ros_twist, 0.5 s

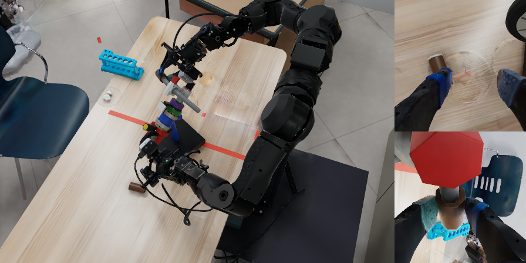R 401 -21 258, 60 46 -65, 65 18 74, 25. L 356 211 109, 70 -20 -69, -29 -96 -1, 42. Camera -20 739 1240, 21 -52 -83, -93 -38 0

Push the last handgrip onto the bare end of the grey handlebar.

right_twist: {linear: {x: -0.014, y: 0.036, z: 0.032}, angular: {x: -0.22, y: -0.44, z: 0.41}}
right_gripper: {position: 0.000}
left_twist: {linear: {x: 0.015, y: 0.068, z: -0.114}, angular: {x: 0.02, y: 0.58, z: 0.72}}
left_gripper: {position: 0.043}
